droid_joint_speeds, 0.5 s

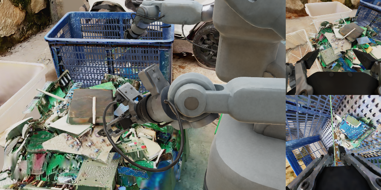R joints -41 54 15 71 130 22 49, 620 -474 193, 55 -20 -81, -75 31 -59, 13. L joints 122 -72 -71 -135 -25 30 34, 287 326 354, 75 -24 -61, -28 -96 4, 101. Camera -33 914 859, 31 -79 -53, -93 -37 0

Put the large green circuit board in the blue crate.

[0.17, 0.09, -0.09, -0.31, -0.04, -0.10, -0.02, 1.00, 0.00, 0.00, 0.00, 0.00, 0.00, 0.00, 0.00, 0.00]
